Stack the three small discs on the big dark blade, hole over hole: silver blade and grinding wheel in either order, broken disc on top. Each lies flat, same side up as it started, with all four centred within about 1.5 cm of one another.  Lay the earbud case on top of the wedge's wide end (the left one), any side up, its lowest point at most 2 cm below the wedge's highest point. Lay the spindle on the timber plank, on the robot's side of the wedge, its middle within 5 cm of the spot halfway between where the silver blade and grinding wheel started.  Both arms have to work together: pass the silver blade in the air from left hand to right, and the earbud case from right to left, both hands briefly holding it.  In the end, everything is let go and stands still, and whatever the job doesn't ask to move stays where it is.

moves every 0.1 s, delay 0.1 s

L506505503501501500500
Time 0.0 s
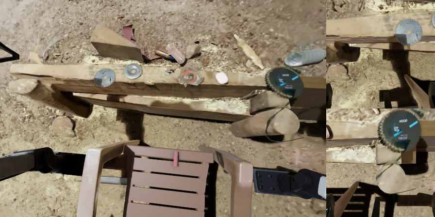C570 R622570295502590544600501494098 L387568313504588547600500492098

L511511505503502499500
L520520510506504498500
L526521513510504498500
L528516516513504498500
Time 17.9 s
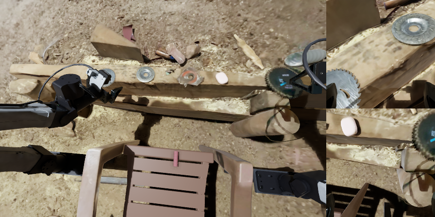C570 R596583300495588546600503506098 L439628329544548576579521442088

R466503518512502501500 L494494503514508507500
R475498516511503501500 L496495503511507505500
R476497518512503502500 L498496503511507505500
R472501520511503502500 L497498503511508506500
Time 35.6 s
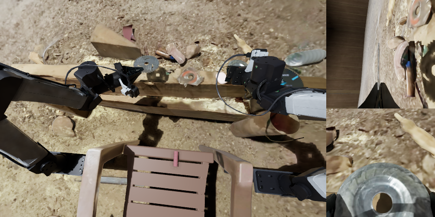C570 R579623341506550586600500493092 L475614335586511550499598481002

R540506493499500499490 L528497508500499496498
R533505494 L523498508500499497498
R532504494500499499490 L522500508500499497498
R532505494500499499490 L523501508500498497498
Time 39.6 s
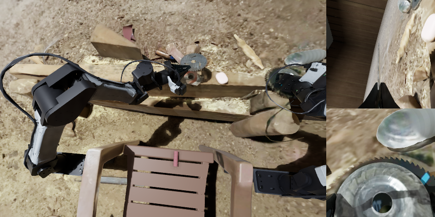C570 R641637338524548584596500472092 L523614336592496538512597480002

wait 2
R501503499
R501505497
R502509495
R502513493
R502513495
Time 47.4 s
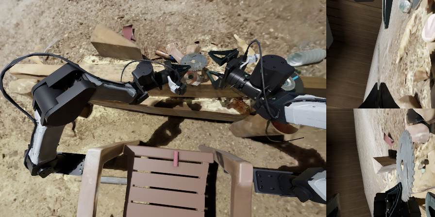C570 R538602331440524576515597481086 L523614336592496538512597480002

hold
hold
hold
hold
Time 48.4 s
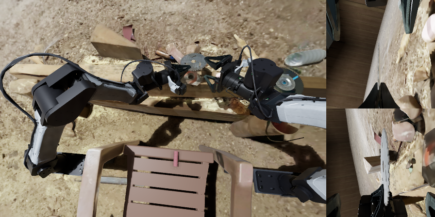C570 R537611331440530574518595476086 L523614336592496538512597480002

R493493509507500504500
R493494510507500504500
R494494507506500504500
R495493507506501503500
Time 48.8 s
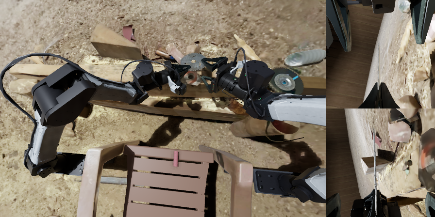C570 R536614333440530574518595476086 L523614336592496538512597480002

R494490508506501503500
R493489510506501503500
R495490509505501503500
R497491507504501503500
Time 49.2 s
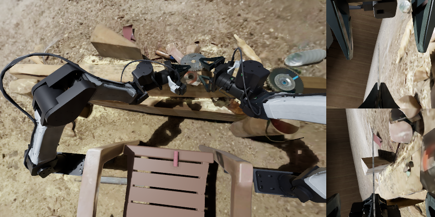C570 R534614335440529574518596477086 L523614336592496538512597480002

R497492506504500503500
R498492505504500503500
R499492504504500503500
R499492502504500503460
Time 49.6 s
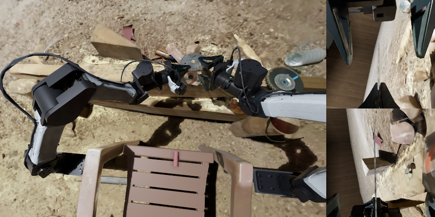C570 R533615336440529574517596477086 L523614336592496538512597480002

R499491502504500503460
R499491502504500502460
R499491502504500502460
R500493502503500502462
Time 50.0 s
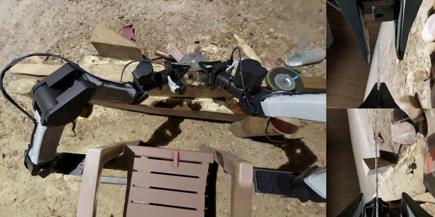C570 R533614336439528575517596478027 L523614336592496538512597480002

R500495501503500502483
R500498501
L500504499
R501502500 L500504499
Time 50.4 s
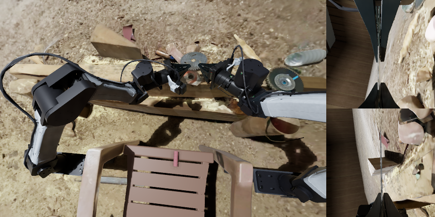C570 R533612337439524576514597481002 L523612337592494539514597481002

R501502499 L500504499
R501502499 L500504499
R501502499 L500504499
R501502499 L500504499
R501502499 L500504499
R501502499 L500504499
R501502499 L500504499
R501502499 L500504499
R501502499 L500504499
R501502499 L500504499
R501502499 L500504499
R500502499 L500504499
R500502499 L500504499
L500504500
R501502500 L500504500
R500502500 L500504500
R500502499 L500504500
L500503500
L500504500
L500503500
L500503500
L500503500
L500503500
L500503500
L500503500
L500503500
L500502500
L500502500
L500502500
L500502500500500501540
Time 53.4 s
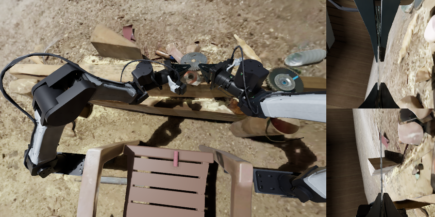C570 R533612336439524576514597481002 L523613337592495539514597481002

L500501500500500501540
L497497499500499499540
R499495502498501504498 L493491498502499496519
R507494501498502504498 L481489493502499496511
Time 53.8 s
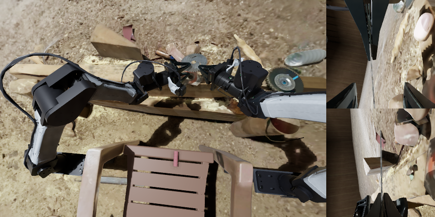C570 R533614336439526575519597482002 L523617336593501538508597478052

R516493500498503504498 L471484490503499494500
R529492498498504504498 L471474490505499492500
R541487499499506505498 L476461497508498489500
R545477499501506506498 L481455501510498487500
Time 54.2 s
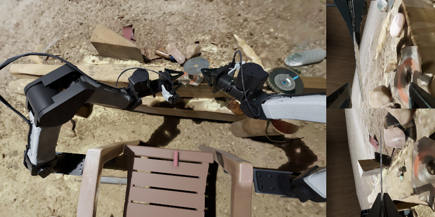C570 R539619335442531575521595477002 L516625331593510537501596472059

R542470498504504506498 L487456502510498487500
R539470496504503506498 L492459503509499488500
R539474495504502505498 L495461505508498489500
R527477495504501505498 L496463505508498490500
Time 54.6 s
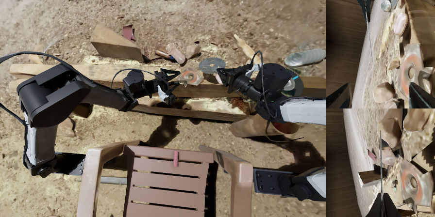C570 R555617335448531580518595474002 L513623330593507537503596474059

R528478495504500504498 L496463506508498490500
R530479494504500504498 L496464506508498490500
R537479494504501503498 L496467505507498490500
R529479496504501503498 L497475503505499492500
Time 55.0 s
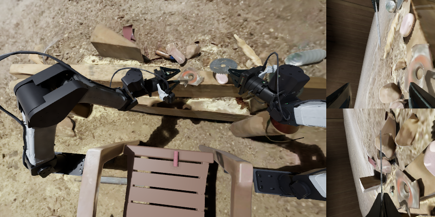C570 R566617334451532581515595472002 L512619330593503537506597477059

R527481495504500502498 L498485501503499495500
R528484494504500502498 L499494501501499497500
R535487492503500502498
R529486494503500502498
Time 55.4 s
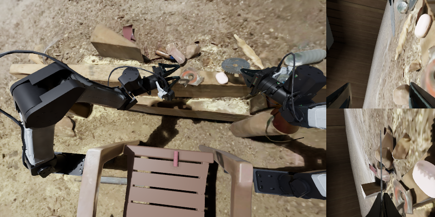C570 R578617333455532584514595472002 L512614331593496538512597481059

R527485494504500502498 L500502500
R527486493504499502498 L500503500
R533488492503499502498 L500503500
R528486495504500501498 L500503500
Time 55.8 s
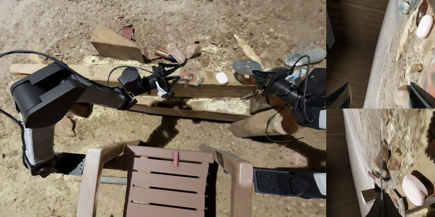C570 R590618332459533585512595470002 L512613331592495538513597481059

R526487494504499501498 L500503500
R526488493504499501498 L500503501
R532491492503499501498 L500503500
R527491494503499501498 L500503501
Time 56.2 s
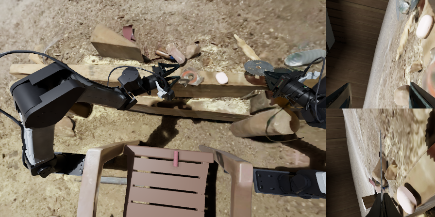C570 R602618331463532587511595470002 L512613331592495538513597481059

R525493494503499501498 L500503501
R525496494502498501498 L500502501
R532499495501499501498 L501502500
R526500496 L500502501
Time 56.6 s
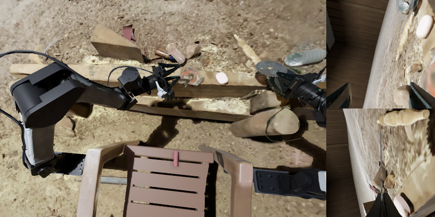C570 R614619329467531589510595470002 L512613331592495538513597481059

R526500498501499501498 L500502501
R528497500502498501498 L500502501
R535497502503499501498 L500502501
R529496502 L500502501
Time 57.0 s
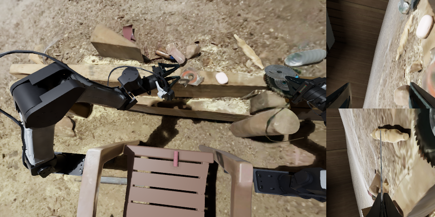C570 R625622327471533590509594468002 L512613331592495538513597481059

R527498501502498500498 L500502501
R524499500502498500498 L500502500
R526500501 L500502501
R525500500502499501498 L501502500
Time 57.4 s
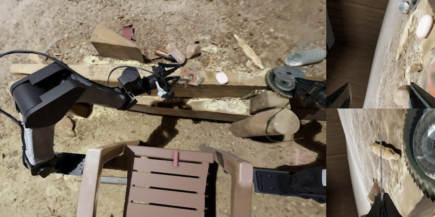C570 R636625326475534591508594467002 L512613331592495538513597481059

R517502501502498501498 L501502500
R510502502502497502498 L501502500
R506502503502496502498 L501502500
R506499504503497501498
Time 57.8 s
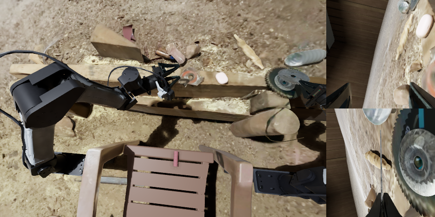C570 R642629325476535591507594466002 L512614331592496538513597481059

R506496504504497500498
R505494504504497500498
R504493505505497499498
R503493506506497499498
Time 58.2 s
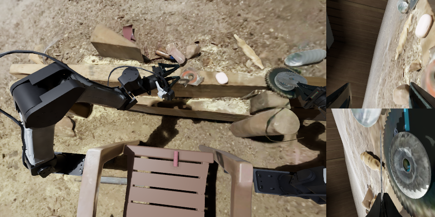C570 R643632325476537590506593464002 L512614331592496538512597480059

R503493506506497499498
R503491506506497499498
R503487506506497499498
R503485507506497499498
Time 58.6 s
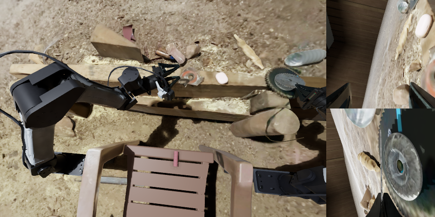C570 R643634325475537590506593463002 L512614331592496538512597480059

R502485507506497499498
R503486507506498499498
R502486506506498499498
R502488505505498499498
R501491503503499500498
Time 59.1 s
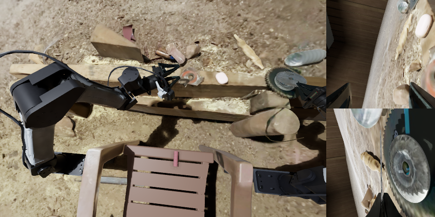C570 R644632326475534590507594466002 L512614331592496538512597480059

R501495502
hold
hold
hold
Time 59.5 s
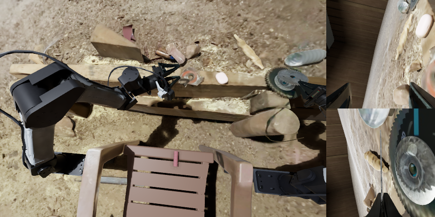C570 R644631326474532591508595469002 L512614331592496538513597480059

hold
hold
R500502500 L499501500497501500500
R500504500 L497500501494501500500
R499510500 L495499502486501500533
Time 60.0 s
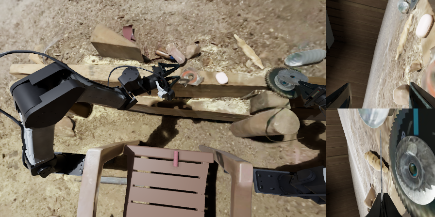C570 R644631326474532591507595468002 L512614331592496538512597480059

R499515500 L492497503480501500533
R498519499 L489492504475501499517
R498518499 L487484505473501498500
R498513499 L486482504472501497500
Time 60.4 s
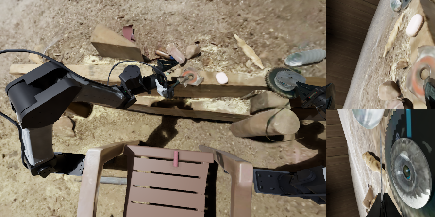C570 R644634327474532591507595469002 L511616333592505539511592463091

R498509499 L486487501470502497500
R498506499 L487491499469502498500
R497506499 L487493498468502498500
R497507498 L488491498469501498500
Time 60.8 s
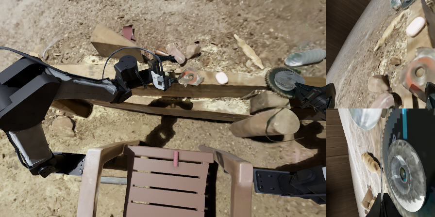C570 R644635327474531591508595470002 L507614335591514539514579440091

R497507498 L489488498469501497500
R498506497 L489484499470500497500
R498504498 L490482499470499496500
R499503498 L489481499470499496500
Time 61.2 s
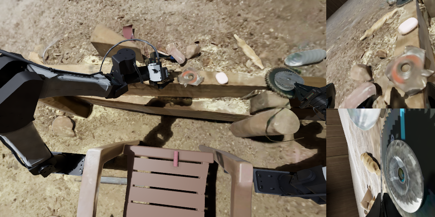C570 R644636327474532591508595469002 L504615337590525537517558420091

R499503498 L489482499470498496500
R500503498499500500540 L489483499470498496500
R500502499500500500540 L489484498470497496500
R500501499500500500527 L489483497470497496500
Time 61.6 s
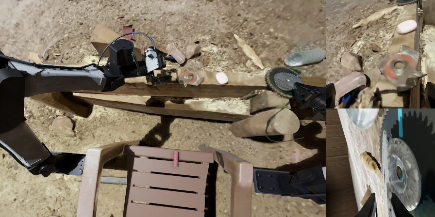C570 R644636326474532591507595469027 L501614338588533534522533408091

L489482496471497496500
R500502497 L489480496471496496500
R501501495 L488480496471496496500
R502500488 L488480496471495496500
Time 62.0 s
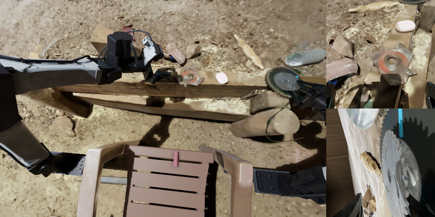C570 R644637326474532591507595469042 L498613340586541530530507405091

R504499482 L488480496471495496500
R507494475 L488481496471494496500
R506487473 L488480495471494496500
R500475476501495497500 L488480495471494496500
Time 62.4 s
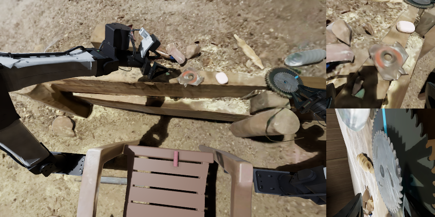C570 R646639321476533591505594467042 L496612342584548526538481409091

R493466479501493496500 L488481494471493496500
R478467488499489492532 L489482494471493496500
R466474493497486489532 L489485494470493496500
R456485498494484487517 L489485494470493496500
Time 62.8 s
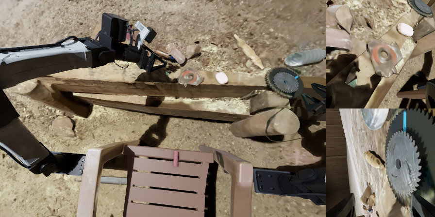C570 R647628316476532592515594471064 L493609343583552521546459422091

R450492501492483485500 L488488495470492497500
R452496502492484482500 L488493494469492498500
R457495503492485480500 L488497493468492498500
R461494504493486479500 L489501493467492499500
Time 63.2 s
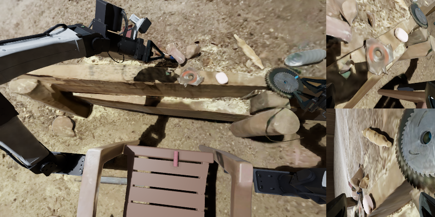C570 R632624318466539585535590473073 L490603344582555518553441439091

R464492506493486478500 L489506494467491499500
R465491507494486477500 L489509494466491500500
R466492507495486476500 L489510493466491500500
R465493506495487476500 L489507494466491500500
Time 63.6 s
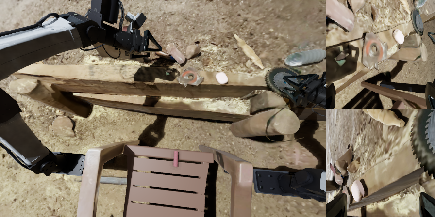C570 R618623321461550577557579477073 L487602345580558513558428462091

R466494505495487476500 L489505494466490499500
R467493506495487475500 L489505493466490499500
R469493506496487475500 L489506493466490500500
R469494506496487475500 L489506493466490500500
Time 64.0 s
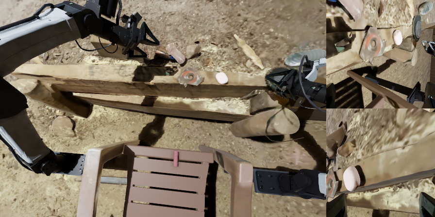C570 R604622324460561568576564486073 L485600347579561508561422489091

R470496505496487475500 L489506493466490500500
R470500505495487475500 L488506492466489500500
R471504505494487475500 L489506492466489500500
R471510504493487474500 L489505491465489500500
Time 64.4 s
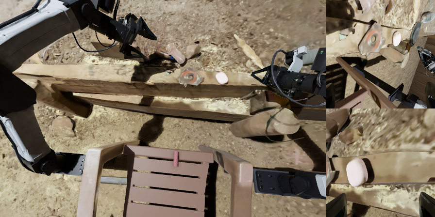C570 R592620328464569562589546501073 L482600348578562503561423517091

R471511504493487474500 L489504492465489500500
R471511504493487474500 L489505491465488500500
R472510504494488474500 L489505491465488501500
R486508500495492480500 L491506489472492500500
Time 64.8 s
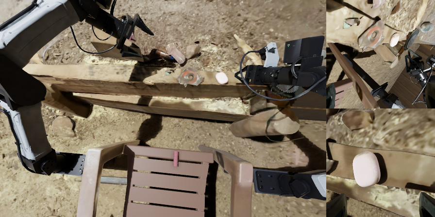C570 R578623331470578555595526515073 L480598350578563498558430543091

R489508499495493481500 L493506489474493500500
R492509500495494482500 L494507488474493500500
R489508503495493483500 L495506491476494499500
R489509501496494486500 L498509491479495499500
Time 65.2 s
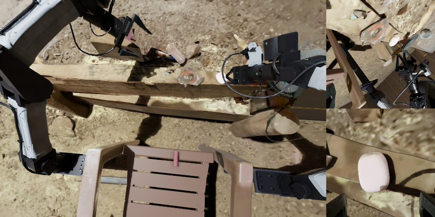C570 R571626333478583551597512523073 L478598350577564494554440559091

R495509500496496488500 L501512490482497499500
R501509500496498490500 L503512489485498499500
R501507501497498492500 L505511490487499498500
R500505500497498493500 L506510490488500498500
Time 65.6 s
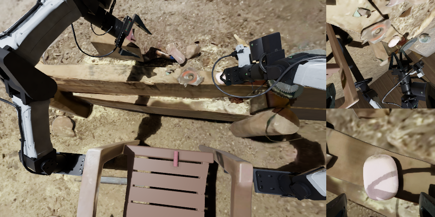C570 R568630335482586549596505527073 L478599350577564492551446567091

R500502499498499494500 L505510489489500498500
R500502501498499495500 L506511490490501498500
R500503501498499495500 L508512489491502498500
R500504503498499496500 L509513489492502498500
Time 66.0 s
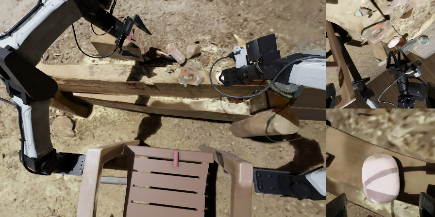C570 R568632335483586547596503528073 L478600350577564492550448570091

R501501502499499496500 L509513489492502497500
R501498502500500496500 L509513490492502497500
R501495502500500497500 L507509490493503497500
R500495502500500497500 L507505491495503497500
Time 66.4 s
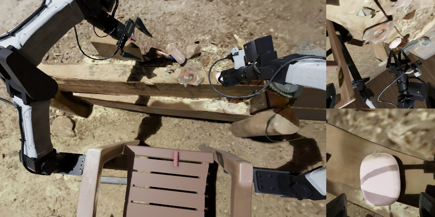C570 R568634335484587546596503528073 L479602350576564491550451571091

R500495502 L507505491495503497500
R500495502 L507505491495503497500
R501496500 L506506492495503497500
R502500497498499497500 L503507494496502498500
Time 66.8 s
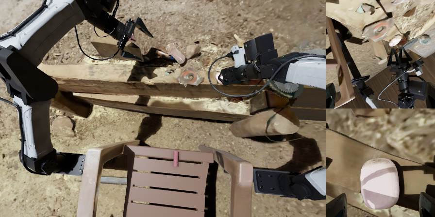C570 R567632337484586548596502528073 L480601349578562489550450571091

R502503495497500498500 L501507497497501500500
R502503496 L500505499
R501502497
L499498500
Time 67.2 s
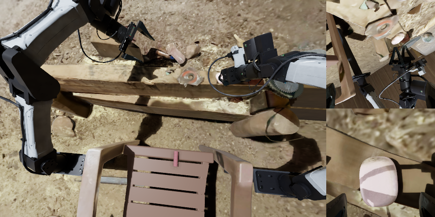C570 R568632336486587546596500529073 L481604348578561486550453572091

L499496500
L499496500
L499497500
L499497500
L499497500
L499497500
L500497500
L500497500
L500497500
L500497500
L500497500
L500497500
L500498500
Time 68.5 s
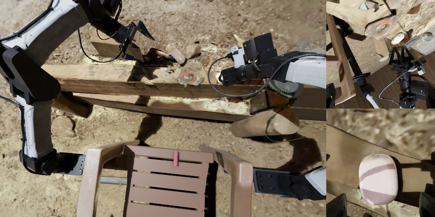C570 R568632336486588546596500529073 L481603348578561486550452572091

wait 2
R498502501501498500500
R497505502501496500500
R494511505501494500500
R492518507501493500500
R492521511501494501500
R491519514502495502500
